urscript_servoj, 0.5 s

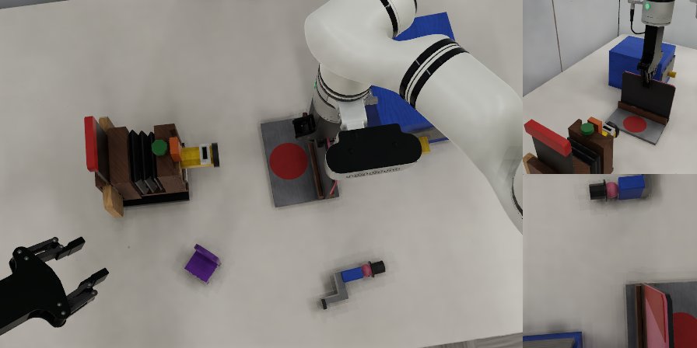R joints 84 106 -138 -22 -94 -75 28, 421 -98 104, 0 1 -100, -3 100 1, 7. L joints 12 -64 108 104 -124 -43 81, 283 205 210, 42 -70 -58, -86 -51 0, 38. Camera 168 24 921, 26 -4 -97, -14 -99 0
servoj([1.4612, 1.8491, -2.4013, -0.3805, -1.6488, -1.3131, 0.4967]) # right
rq_move(226) # right
servoj([0.2060, -1.1128, 1.8890, 1.8184, -2.1625, -0.7567, 1.4194]) # left
rq_move(91) # left

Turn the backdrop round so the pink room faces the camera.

servoj([1.4625, 1.7758, -2.3994, -0.5045, -1.6446, -1.3645, 0.5656]) # right
rq_move(255) # right
